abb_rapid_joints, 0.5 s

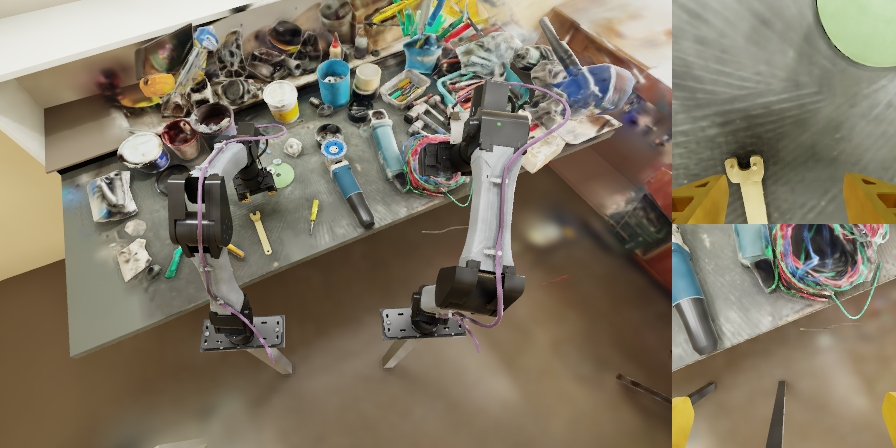R joints -13 77 97 -84 -7 -11, 269 -277 308, 44 1 -90, -1 -100 -2, 93. L joints -5 110 81 -54 -1 -21, 383 197 74, 13 1 -99, 27 -96 3, 54. Camera -197 -13 925, 48 -1 -88, -6 -100 -2
T_ROB_R: MoveAbsJ [-13.3,77.0,96.7,-84.2,-6.6,-11.2], vmax, fine, tool0;
T_ROB_R: g_MoveTo 93.0;
T_ROB_L: MoveAbsJ [-5.5,109.7,81.3,-53.9,-1.5,-21.5], vmax, fine, tool0;
T_ROB_L: g_MoveTo 54.3;

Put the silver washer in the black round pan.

T_ROB_L: MoveAbsJ [-6.8,120.2,92.0,-48.2,-3.1,-15.3], vmax, fine, tool0;
T_ROB_L: g_MoveTo 53.8;
